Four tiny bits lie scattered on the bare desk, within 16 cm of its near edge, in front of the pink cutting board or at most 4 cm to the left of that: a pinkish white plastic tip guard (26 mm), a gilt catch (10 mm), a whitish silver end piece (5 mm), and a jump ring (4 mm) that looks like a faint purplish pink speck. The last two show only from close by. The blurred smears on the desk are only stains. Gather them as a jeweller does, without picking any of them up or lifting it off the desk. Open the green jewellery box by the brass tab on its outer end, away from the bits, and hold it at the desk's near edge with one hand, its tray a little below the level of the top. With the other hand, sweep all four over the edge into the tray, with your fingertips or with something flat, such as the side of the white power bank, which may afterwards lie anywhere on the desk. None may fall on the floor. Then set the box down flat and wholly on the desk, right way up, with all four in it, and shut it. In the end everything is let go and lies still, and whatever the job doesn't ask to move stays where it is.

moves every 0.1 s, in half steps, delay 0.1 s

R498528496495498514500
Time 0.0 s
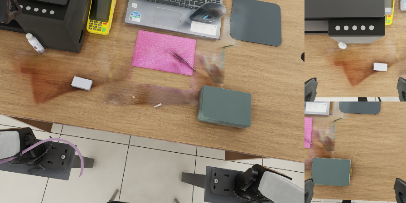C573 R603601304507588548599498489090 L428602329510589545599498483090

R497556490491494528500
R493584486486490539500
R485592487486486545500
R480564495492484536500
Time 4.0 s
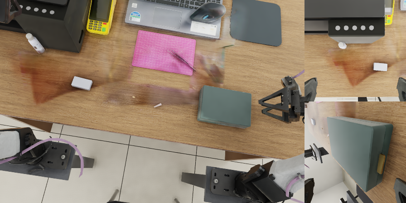C573 R599661293419558512557582491090 L428602329510589545599498483090

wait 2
R488522499
R476542497
R466552500
R462552506
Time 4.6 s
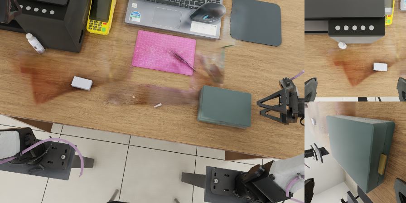C573 R596664292418556511556583490090 L428602329510589545599498483090

R459536514
R457522518502504496500
R471512515504504496500
R487504515506504494500
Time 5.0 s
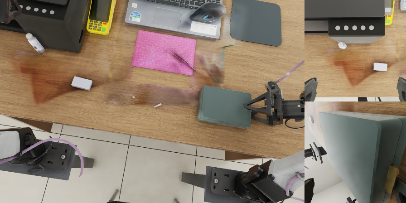C573 R589669292417555509554583489090 L428602329510589545599498483090

R499484514506504492500
R501464512506504492500
R497446510506502492500
R496434506504502494500
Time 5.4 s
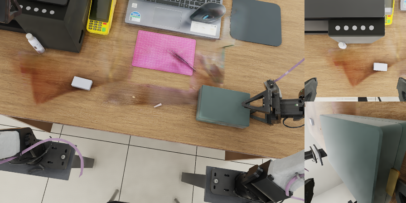C573 R589666293419557511556582489090 L428602329510589545599498483090

R492428506
R488426505
R494462504
R500500500
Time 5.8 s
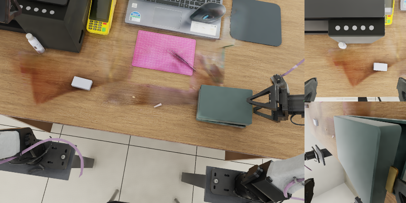C573 R589658294420558512557581490090 L428602329510589545599498483090

R474522505
R445532509
R441532511
R459490518506502496500
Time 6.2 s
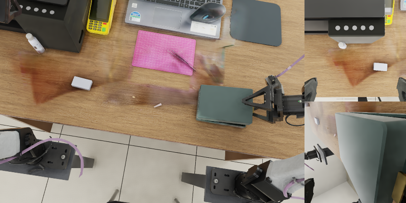C573 R582661292418556508555583488090 L428602329510589545599498483090

R485446523510506493500
R491414522512506495500
R477402519508504496500
R459404514
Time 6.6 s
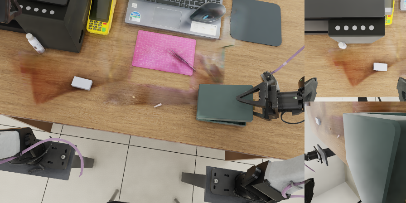C573 R580653295420559512558581491090 L428602329510589545599498483090

R447406509
R458428508
R451434509498506500500
R443438513498506496500
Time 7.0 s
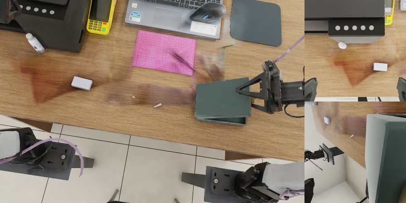C573 R574643296420559510558581490090 L428602329510589545599498483090

R431432514500506492500
R447442517504506492500
R447452523505510490500 L506512498498510502472
R439462527503510486500 L512526497498520504472
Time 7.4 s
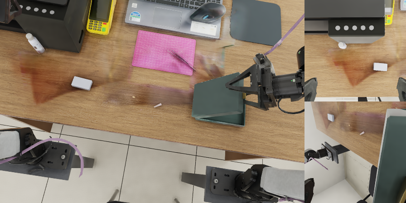C573 R564635296422563507562578489090 L428603329510589545599498483077

R424460532505508482500 L516536495496528506486
R444466531509508484500 L516522497500524504500
R448478537509512478500 L520514499504528504500
R442486539507512474500 L524516499506532504500
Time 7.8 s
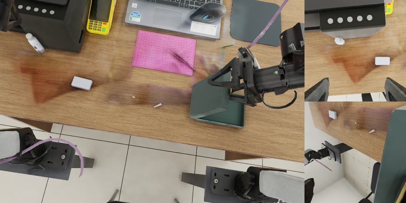C573 R552632297426567503566574487090 L429609328511591539596499474063

R426488542512510469500 L526526495504536504500
R446484543515510477500 L524516497504530504500
R451494548515514475500 L522514497504530504500
R445504549514514471500 L524516497506534504500
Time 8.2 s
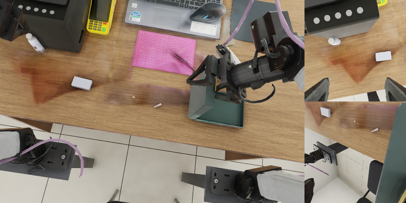C573 R541632297435576500576564486090 L432614327514593535592501461063

R427514552514512467500 L526528495502536504500
R443510549515512475500 L522518497504530502500
R451518552515514475500 L524516497504530502500
R447524553515514473500 L524520497504532502500
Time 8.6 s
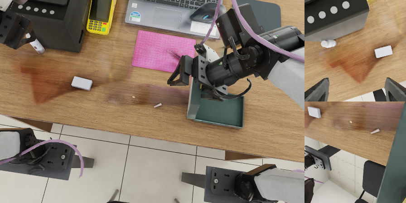C573 R531636298448585497585551485090 L434619326516594532586503449063

R433532557516512469500 L528528493502538504500
R474508547521512475500 L528532493500540504500
R528480540527516479500 L530532496502542504500
R562458533531516486500 L528532495500540504500
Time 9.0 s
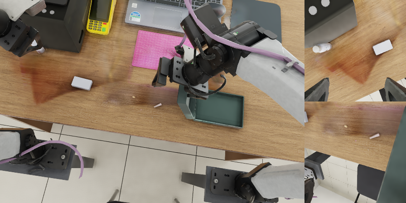C573 R525641299461592496591539486090 L437625324518595527576504435063

R583452524535516486500 L528534495500540504500
R589456515537512484500 L528536495498540504500
R592468507535508482500 L528540495498540504500
R594484509535508480500 L528542495496540504500
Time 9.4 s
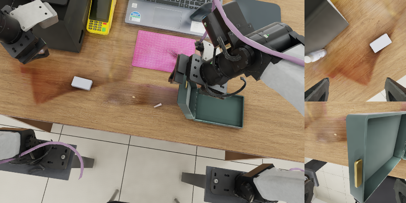C573 R538635299466594507592534483090 L440632323519596521562505422063

R596496509537508478500 L528540495496540504500
R594500511537508476500 L528538495496540504500
R591506513541506474460 L528540493496540504500
R589510519543506474460 L526542493496540504500
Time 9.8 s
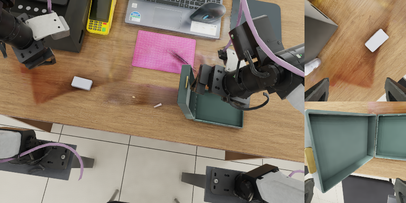C573 R552637295476596516595526482071 L443638322519597515547505412063

R587516519543506476463 L524542493496538504500
R581522522543504476483 L524542493496540504500
R575530526543502478492 L524542491496540506500
R569534526541502478500 L522542491496538506500
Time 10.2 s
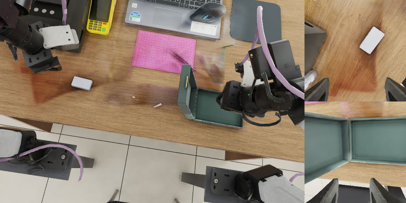C573 R565644290486596525597519483034 L446645321519598509530503405063

R569536528543502478500 L522542491496538506500
R569534530543502478500 L520542491496538508500
R566532532545502478500 L519542491496538508500
R568532534545502478500 L519544489494538508500
